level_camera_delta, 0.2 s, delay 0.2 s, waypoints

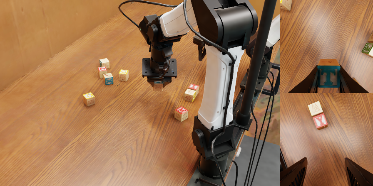R 236 584 1020, -30 91 -28, -66 1 75, 58. L 58 592 896, -1 93 38, 100 1 0, 30. Camera 673, 0 57 82, 100 0 0

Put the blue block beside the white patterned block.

R507504518498506504501 L567504482504546501483
